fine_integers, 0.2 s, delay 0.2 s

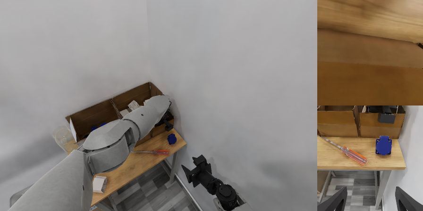R 445 -79 107, 76 49 -42, 55 -84 1, 63. L 713 83 33, 1 22 -98, -68 72 16, 15. Base. Camera 158 58 836, 67 1 -75, 1 -100 0
44474,-7878,10724,-23182,-6926,-14845,6326,71284,8306,3257,-11040,28286,3107,1509,0,0,0

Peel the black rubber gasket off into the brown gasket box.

44477,-7873,10730,-23176,-6922,-14853,6424,71427,8416,2679,-11018,28270,3063,1455,-1,0,6
